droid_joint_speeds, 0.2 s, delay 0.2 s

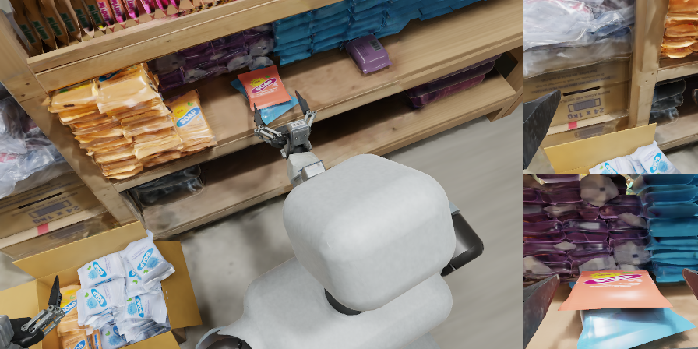R joints -61 69 -14 141 12 -32 62, 454 -140 643, 98 -17 11, -18 -98 1, 100. L joints 129 -53 -124 -119 -67 32 56, 300 455 686, 89 -37 -26, -39 -92 -2, 101. Camera -57 180 1458, 39 -22 -90, -49 -87 0

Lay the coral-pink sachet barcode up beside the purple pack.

[0.06, -0.01, -0.07, -0.01, 0.03, 0.00, 0.07, 0.00, 0.00, 0.00, 0.00, 0.00, 0.00, 0.00, 0.00, 0.00]
